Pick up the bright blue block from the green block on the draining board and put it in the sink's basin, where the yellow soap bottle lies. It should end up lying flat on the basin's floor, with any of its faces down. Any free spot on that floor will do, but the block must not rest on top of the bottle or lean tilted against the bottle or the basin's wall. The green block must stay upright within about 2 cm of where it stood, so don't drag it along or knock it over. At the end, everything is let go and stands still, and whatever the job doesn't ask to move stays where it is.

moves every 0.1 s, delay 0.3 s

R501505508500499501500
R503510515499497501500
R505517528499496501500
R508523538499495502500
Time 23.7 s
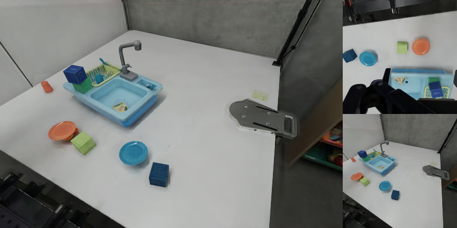C546 R390523316511599507418505557088e372459192

R509525541498495501500
R511527544498495501500
R511525546498495501500
R511523549498495500500
R509515539498496500500
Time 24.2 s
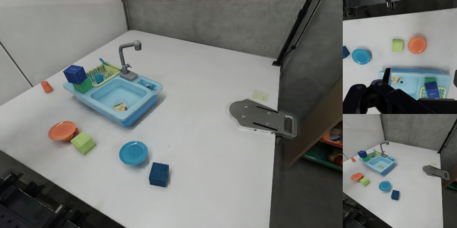C546 R392531325508599507416503553088e375453201

R509516540498495500500
R509517542499495500500
R510520546499494500500
R509516538499495500500
R509518540499495500500
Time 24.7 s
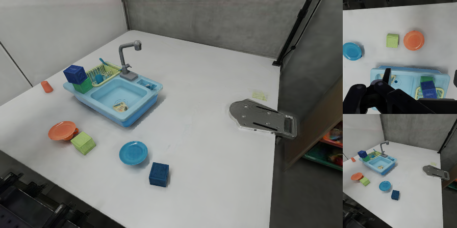C546 R394539338506600505413503550088e379445218

R510519543499495500500
R510521547499495501500
R508517539499496501500
R508519540499495501500
R509520543500495501500
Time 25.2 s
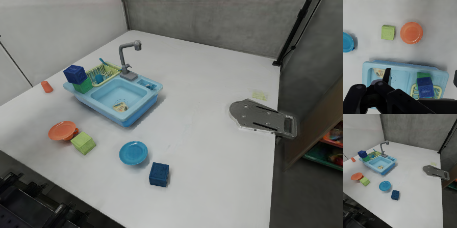C546 R397547350505600504411503546088e385442234

R509522547500494501500
R508518539500495501500
R508520540500496501500
R509522542500495501500
R509524546500495501500
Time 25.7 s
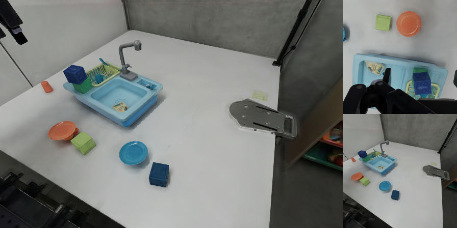C546 R399556362504600502409502542088e392443250

R507519539500496501500
R508521540500497501500
R509523542500497501500
R510526545500497501500
R509521538
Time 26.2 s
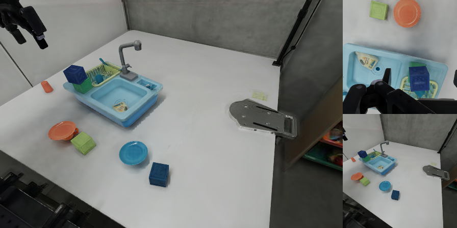C546 R401564373502600500407502537088e399446264

R509523537501498501500
R508522534
R508521533501498500500
R507519530
R506515527501498500500
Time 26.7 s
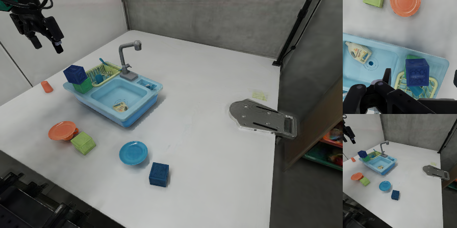C546 R403573383500600499406500534088e405453277

R505509522
R504507518
R505506516
R505506514
R505507514
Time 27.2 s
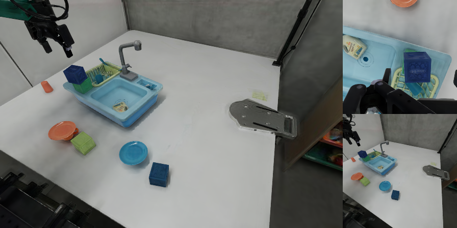C546 R404580389498600499406499533088e409458284

R505507514
R505507514
R504505513
R504503512
R504501510
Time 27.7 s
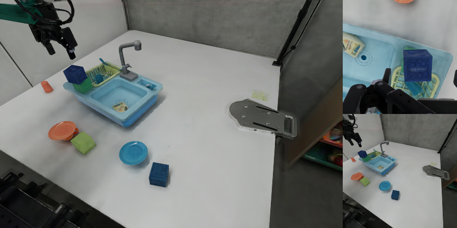C546 R405583391498600499405499533088e410460287

R504499509
R504498508
R504498508
R504498508
R504498508
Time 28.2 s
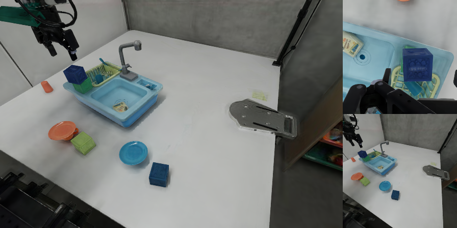C546 R405584392498600499405499532088e410461288

R504498508
R503499507
R502500504
R501500502
hold
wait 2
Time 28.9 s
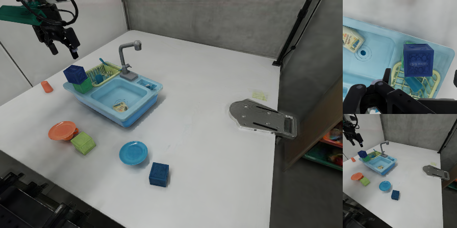C546 R406583394500600500405500532088e410462289

R500509503500499500500
R500518505
R500529507500498500500
R500537507
R499538506500498500500
R499536505
R499530504
R500524503
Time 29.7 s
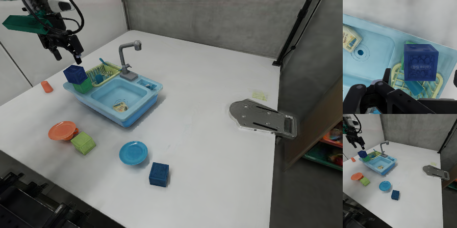C546 R406593395500600500404500529088e411465293

R500517503
R501513502
R500507502500500500460
R500503502500500500460
R500500502500500500460
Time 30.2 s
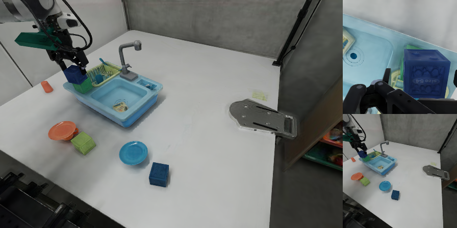C546 R406602396500600500404500528088e412471297

R500499501500501500460
R500499500500501500460
R500500500500501500460
R500500499500501500460
R500500499500501500460
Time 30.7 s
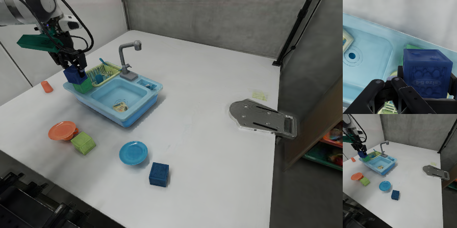C546 R406603397500600500404500528047e412472298

R500500499500501500460
R500500499500501500460
hold
hold
hold
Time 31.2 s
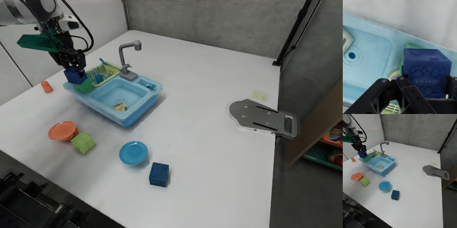C546 R406603397500600500404500528046e412472298

hold
R500494499
R500488499
R500478499
R500468499
R500471497
R499476494
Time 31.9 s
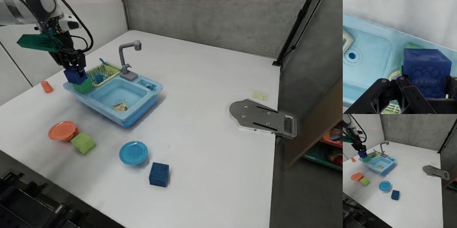C546 R406603397500600500404500529046e412471298

R497484492
R496490491497500501490
R495492490497500502490
R495492491497500502490
R495492491497500502490
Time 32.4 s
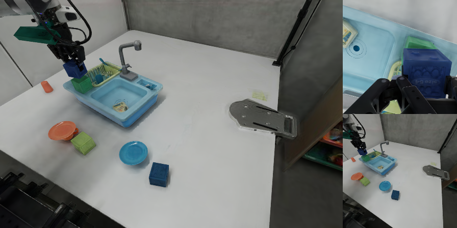C546 R407597399501600502404501529046e411469296

R495492491497500502490
R495492491497500502490
R495492491497500502490
R496492493
R498493495
R500495497
R501498497
R501499497
